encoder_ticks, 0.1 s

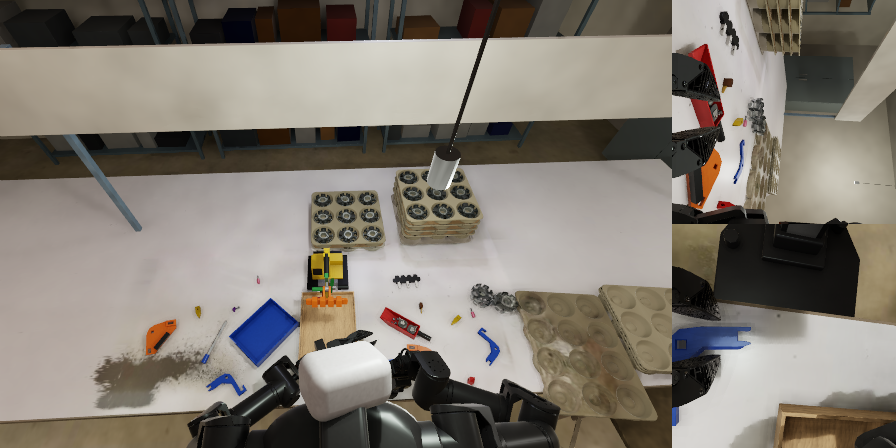R joints -12 -61 53 -144 21 60 64, 229 -161 14, -2 26 -97, 99 11 0, 35. L joints -15 29 -58 -89 28 -18 -19, 368 -132 108, 35 -94 2, -94 -35 4, 25. Camera -57 16 1258, 64 -3 -77, -5 -100 0
1906,1352,2656,412,2290,2728,2778,35,1879,2381,1384,1030,2369,1838,1833,25

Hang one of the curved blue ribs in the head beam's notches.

1906,1352,2656,413,2291,2727,2777,0,1879,2381,1384,1030,2369,1838,1833,25
